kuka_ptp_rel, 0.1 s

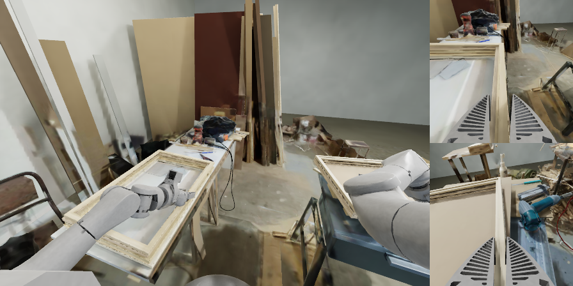R joints -31 -3 71 -66 -12 -28 -44, 208 -815 51, -2 -74 -67, -97 17 -17, 21. L joints 77 36 21 -108 -42 47 10, 388 143 -6, 74 -28 -61, -36 -93 -1, 44. Base. Camera -235 25 575, 89 0 -45, 0 -100 1

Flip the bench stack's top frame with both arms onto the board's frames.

R: GRIP(0.0)
L: GRIP(0.0)
